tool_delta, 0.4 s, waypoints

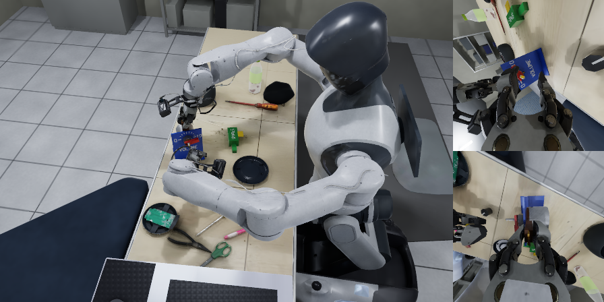R -160 934 933, -30 95 -9, -27 1 96, 15. L -103 985 803, 18 59 79, -23 81 -55, 36. Camera 1122, 1 76 65, 100 -1 0

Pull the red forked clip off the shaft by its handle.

R500502501499500500485 L495486522542476468501
